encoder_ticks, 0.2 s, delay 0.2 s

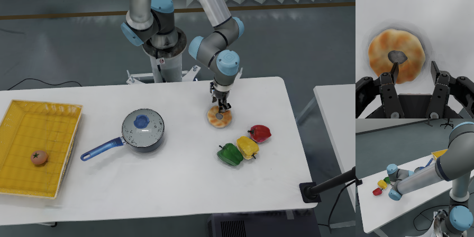R joints 163 -105 -120 -46 90 112, 271 423 46, 0 0 -100, -64 -77 0, 57. Camera 833 543 1022, -39 -22 -89, -46 89 -2
3901,857,679,1528,3071,3327,57

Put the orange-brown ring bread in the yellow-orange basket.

3901,824,666,1574,3072,3327,57
